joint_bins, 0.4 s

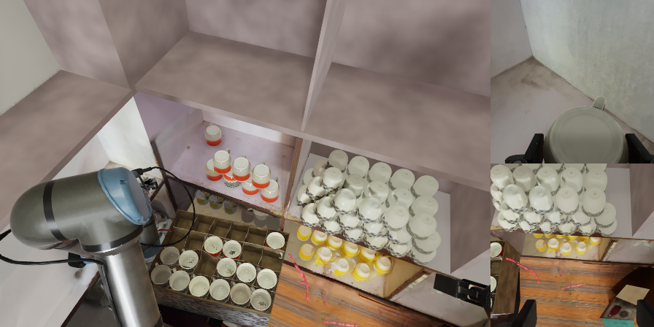R joints -72 -53 -112 -78 84 16, 368 -357 410, 48 2 -88, 1 -100 -2, 88. L joints -57 -127 -127 37 97 -4, 591 567 44, 62 53 -58, 65 -76 0, 74. Camera 80 -20 1002, 59 19 -78, 30 -95 0

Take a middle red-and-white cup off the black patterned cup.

128 128 128 128 128 128 255 128 133 124 127 128 128 254
